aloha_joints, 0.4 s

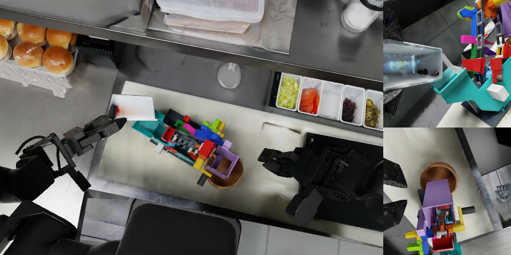R joints -38 -89 46 -133 7 -24 51, 305 -171 282, 10 51 -85, 38 77 51, 21. L joints 36 113 -37 -138 -56 52 32, 348 242 248, 75 -60 -28, 20 60 -77, 73. Camera 153 -9 1110, 23 6 -97, 23 -97 0
[0.636, 1.973, -0.646, -2.405, -0.978, 0.903, 0.559, 0.77, -0.656, -1.557, 0.811, -2.324, 0.114, -0.418, 0.887, 0.22]

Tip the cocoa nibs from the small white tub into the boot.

[0.770, 1.876, -0.556, -2.245, -1.232, 0.959, 0.547, 0.62, -0.656, -1.557, 0.811, -2.324, 0.114, -0.418, 0.887, 0.23]
